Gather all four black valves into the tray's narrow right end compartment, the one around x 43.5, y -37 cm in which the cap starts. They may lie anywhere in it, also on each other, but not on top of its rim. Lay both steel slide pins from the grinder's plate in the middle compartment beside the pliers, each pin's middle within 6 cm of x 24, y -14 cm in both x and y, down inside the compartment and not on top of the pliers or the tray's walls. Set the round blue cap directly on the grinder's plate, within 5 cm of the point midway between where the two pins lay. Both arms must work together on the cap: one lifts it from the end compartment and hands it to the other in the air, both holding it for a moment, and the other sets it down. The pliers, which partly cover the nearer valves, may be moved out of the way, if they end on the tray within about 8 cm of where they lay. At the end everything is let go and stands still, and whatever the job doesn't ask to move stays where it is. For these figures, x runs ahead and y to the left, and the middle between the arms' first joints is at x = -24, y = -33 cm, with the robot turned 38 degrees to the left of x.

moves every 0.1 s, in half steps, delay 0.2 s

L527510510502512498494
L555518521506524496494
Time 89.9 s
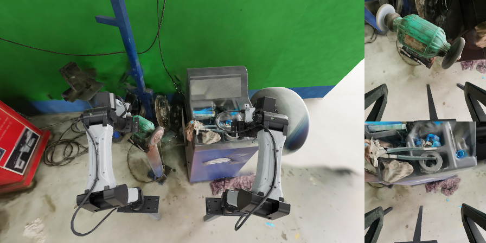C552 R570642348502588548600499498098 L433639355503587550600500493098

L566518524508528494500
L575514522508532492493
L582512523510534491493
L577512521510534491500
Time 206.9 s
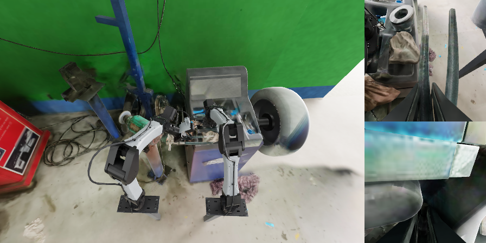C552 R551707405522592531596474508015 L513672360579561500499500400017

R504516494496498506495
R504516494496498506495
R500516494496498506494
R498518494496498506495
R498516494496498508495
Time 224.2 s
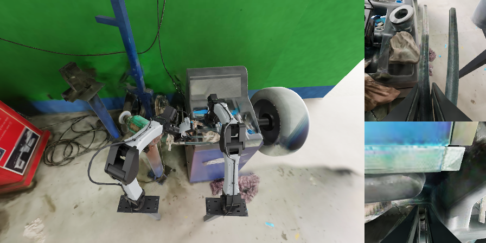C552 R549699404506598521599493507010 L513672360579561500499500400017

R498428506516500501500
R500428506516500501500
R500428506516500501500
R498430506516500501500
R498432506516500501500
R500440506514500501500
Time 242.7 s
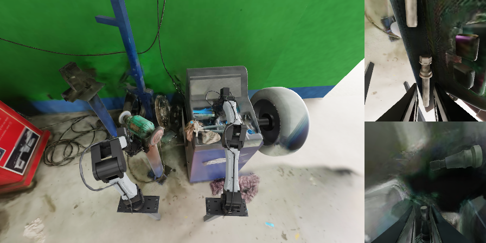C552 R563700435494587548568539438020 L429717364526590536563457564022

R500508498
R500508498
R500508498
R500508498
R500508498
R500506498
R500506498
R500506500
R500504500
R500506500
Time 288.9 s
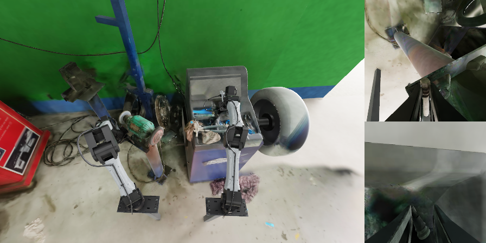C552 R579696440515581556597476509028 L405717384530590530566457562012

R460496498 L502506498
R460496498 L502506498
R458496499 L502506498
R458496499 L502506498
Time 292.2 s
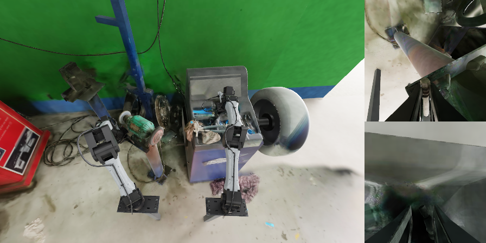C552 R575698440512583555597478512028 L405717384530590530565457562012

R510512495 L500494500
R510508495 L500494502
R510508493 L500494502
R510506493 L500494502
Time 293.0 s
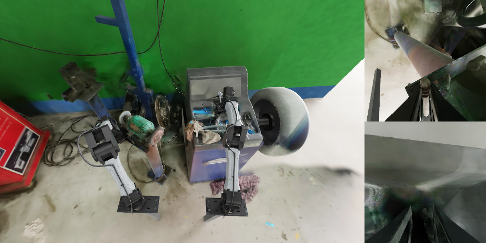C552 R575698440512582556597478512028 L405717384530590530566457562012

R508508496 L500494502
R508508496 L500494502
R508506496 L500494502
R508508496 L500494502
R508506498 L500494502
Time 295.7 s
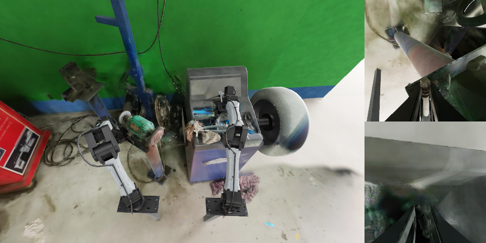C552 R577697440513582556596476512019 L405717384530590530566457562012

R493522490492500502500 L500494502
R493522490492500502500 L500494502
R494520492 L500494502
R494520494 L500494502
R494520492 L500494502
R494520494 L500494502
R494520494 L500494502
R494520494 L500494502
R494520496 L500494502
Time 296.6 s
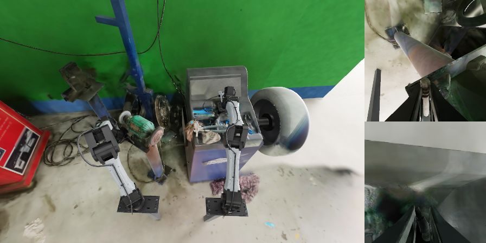C552 R577697440513581557596476511019 L405717384530590530566457562012

R494520496 L500494502
R494520496 L500494502
R494520496 L500494502
R498500498498498502500 L500494502
R500482500500498502500 L500494502
R498478502502498500507 L500494502
R494474508506498500507 L500494502
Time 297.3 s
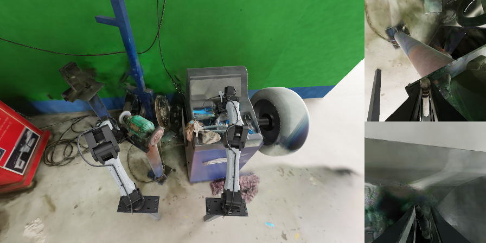C552 R577697440513582556597477512019 L405717384530591530566458562012

R487476509506498500508 L500494502
R477480509506498502505 L500494502
R471486510506498502500 L500494502
R464492508 L500494502
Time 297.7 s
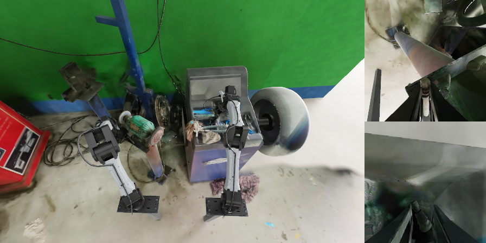C552 R578696438514583554596476511028 L405717384530591530566458562012

R464498508502496502500 L500494502
R466500504 L500494502
R468500506500496504500 L500494502
R468506504 L500494502
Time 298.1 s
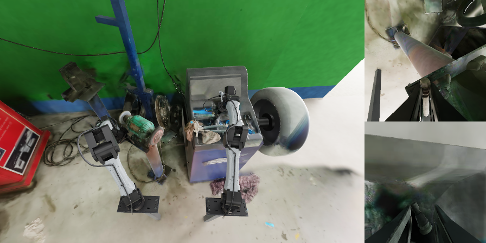C552 R578696439515582555596475511030 L405717384530591530566458562012

R468508506 L500494502
R468514504 L500494502
R468514502 L500494502
R470510498498496504500 L500494502
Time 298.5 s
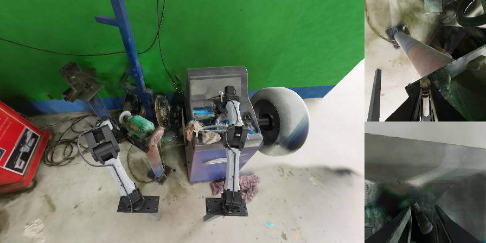C552 R578696439515583555596476511030 L405717384530591530566458562012

R472508498496496504500 L500494502
R472508498496496504500 L500494502
R472504502 L500494502
R474506504 L500494502
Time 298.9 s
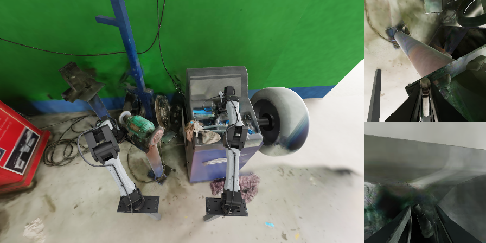C552 R577697439515582555596475511030 L405717384530591530566458562012

R474506504 L500494502
R478506503 L500494502
R480506503 L500494502
R484504503 L500494502
R490502503 L500494502
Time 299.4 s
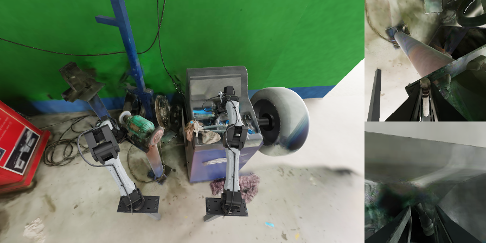C552 R576697439514583554596476512030 L405717384530591530566458562012

R496498502 L500494502
L500494502
L500494502
R498504500 L500494502
R498512500 L500494502
R500510498 L500494502
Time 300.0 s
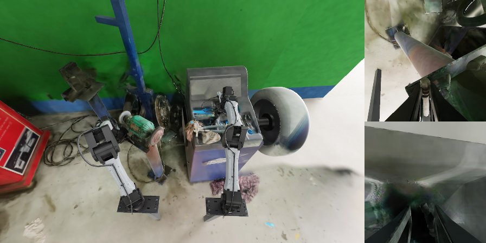C552 R575698439514583554596476512030 L405717384530591530566458562012

R498508494498500500496 L500494502
R498510494 L500494502
R496510492498500500492 L500494502
R493512490496500500494 L500494502
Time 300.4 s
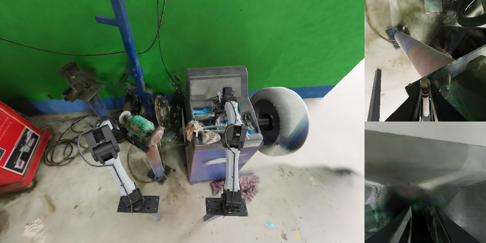C552 R574699440513582555596477512028 L405717384530591530566458562012

R489512489496500500492 L500494502
R487512487494500500494 L500494502
R485514485494500500493 L500494502
R485514487494500500495 L500494502
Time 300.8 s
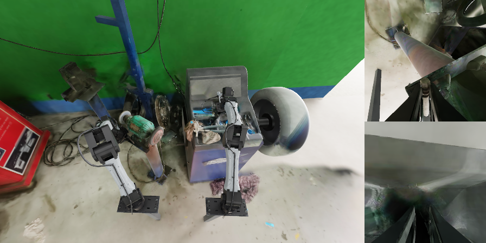C552 R574698440513581557596476511019 L405717384530591530566458562012

R485514487494500502500 L500494502
R485514487492500502500 L500494502
R485514487492498502500 L500494502
R485512487494498502500 L500494502
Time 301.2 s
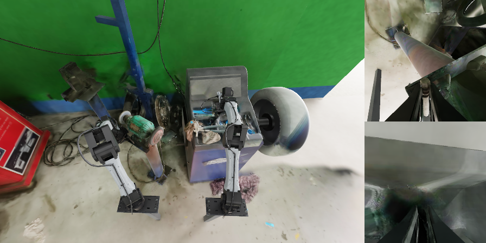C552 R574698441514581557596475511014 L405717384530591530566458562012

R485514487494500502500 L500494502
R485514487492500502500 L500494502
R485514487492500502500 L500494502
R485514487492500502500 L500494502
R485514487492500502500 L500494502
R485514487492498502500 L500494502
R485514487492498502500 L500494502
R485514487492500502500 L500494502
R487514487492500502500 L500494502
R492508492494500500500 L500494502
R498504498496500500500 L500494502
R498506498498500500495 L500494502
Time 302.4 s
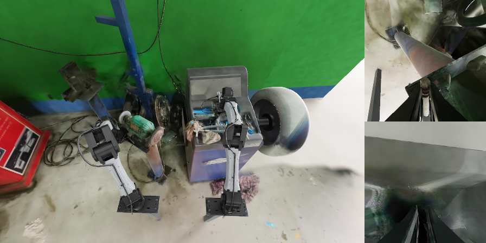C552 R574698440514581557596476511013 L405717384530591530566458562012

R498506500500500500495 L500494502
R496510498 L500494502
R496510496 L500494502
R496508496 L500494502
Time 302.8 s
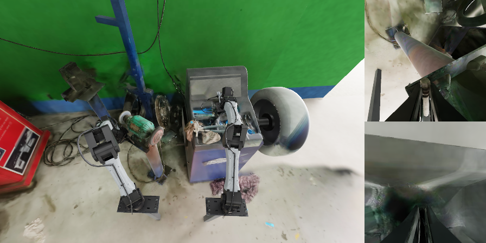C552 R574698440515581557596475511010 L405717384530591530566458562012

R496510496 L500494502
R496508496 L500494502
R496510496 L500494502
R496510496 L500494502
R496510496 L500494502
R496510496 L500494502
R496510496 L500494502
R496510496 L500494502
R496510496 L500494502
R496510496 L500494502
R496510496 L500494502
R496508496 L500494502
R496508496 L500494502
R498496498496500500506 L500494502
R500484500498500500506 L500494502
R502476506502502496500 L500494502
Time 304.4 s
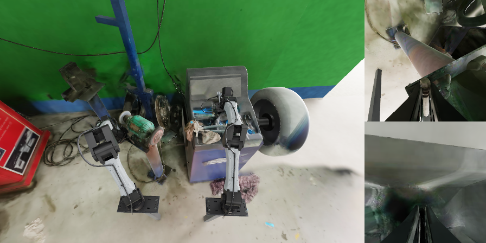C552 R574698440514581556596475511011 L405717384530591530566458562012

R506468506505506490496 L500494502
R514468507507508482495 L500494502
R522472507507508476493 L500494502
R522478507505508476495 L500494502
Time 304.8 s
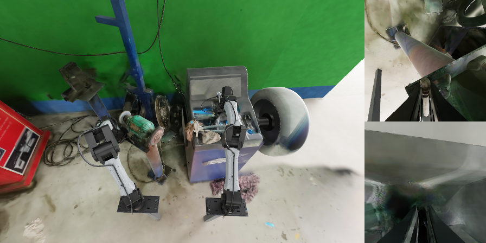C552 R574698439515583554596476512014 L405717384530591530566458562012

R526482504503510476495 L500494502
R526482506503508480495 L500494502
R524490507503506486500 L500494502
R522496507505504488500 L500494502
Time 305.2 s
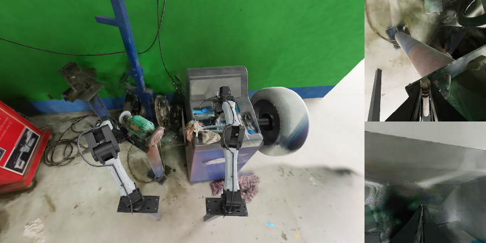C552 R574697439523581553594467509001 L405717384530591530566458562012

R522500507503504490500 L500494502
R522504505502504492500 L500494502
R522502505502504492500 L500494502
R522502507502504492500 L500494502
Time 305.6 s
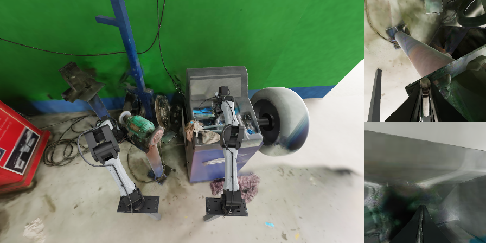C552 R575697439526581553593465508000 L405717384530591530566458562012

R522502507502502492500 L500494502
R522502507502502492500 L500494502
R522502507502504492500 L500494502
R522502507502504492500 L500494502
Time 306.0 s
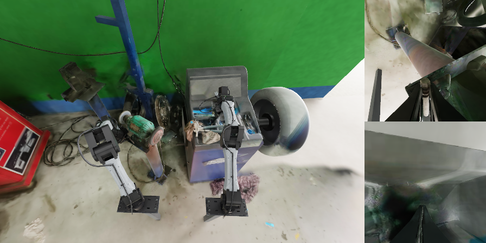C552 R575697439526581553593465508000 L405717384529591530566458562012

R522502507504504492500 L498496502
R522502507504502492500 L498496502
R522504505502502492500 L498496502
R522504505502502494500 L498496502
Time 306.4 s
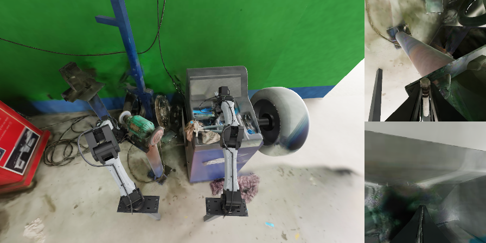C552 R575698439526581553593465508000 L405717384529591529567459562012

R522502505502502494500 L498496502
R522504505502502494500 L498496502
R522502505502502494500 L498496502
R514490503504502494507 L498496502
R508478502504502494507 L498496502
R506468502506502496514 L498496502
R500456504508498498511 L498496502
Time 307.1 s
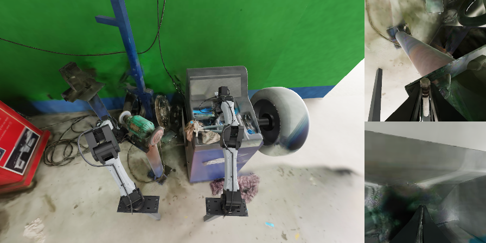C552 R575697439527580553593464508002 L405717384529591529566459563012

R500456502508498500515 L498496502
R498452506510498501511 L498496502
R496452506510498501508 L498496502
R494452506510500501500 L498496502
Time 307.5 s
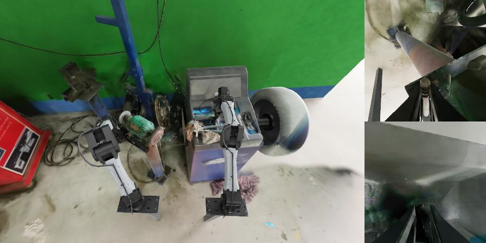C552 R575698439527581552593464508021 L405717384529591529566459563012

R494456506510500501500 L498496502
R496458506508500502500 L498496502
R496458506508500502500 L498496502
R497456510510500501500 L498498502
